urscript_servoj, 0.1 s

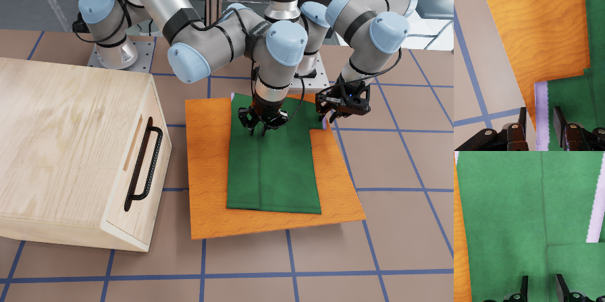R joints 131 -62 88 -116 -91 225, 416 151 128, 1 -1 -100, 7 100 -1, 31. L joints -66 -77 -137 -56 89 36, 353 382 119, 0 0 -100, -22 -98 0, 31. Camera 809 14 713, -48 6 -87, 2 100 6
servoj([2.2781, -1.0777, 1.5369, -2.0328, -1.5928, 3.9307]) # right
rq_move(166) # right
servoj([-1.1591, -1.3472, -2.3990, -0.9764, 1.5575, 0.6367]) # left
rq_move(166) # left

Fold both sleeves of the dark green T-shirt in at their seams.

rq_move(167) # right
servoj([-1.1591, -1.3415, -2.3940, -0.9869, 1.5576, 0.6372]) # left
